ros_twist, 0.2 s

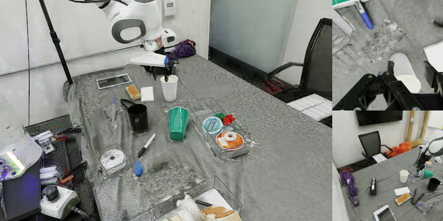R 596 79 177, 18 16 -97, -68 74 0, 44. Camera 256 -734 628, 32 75 -58, 90 -44 -6

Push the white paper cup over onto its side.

twist: {linear: {x: 0.028, y: 0.040, z: -0.027}, angular: {x: 0.05, y: -0.04, z: 0.11}}
gripper: {position: 0.044}
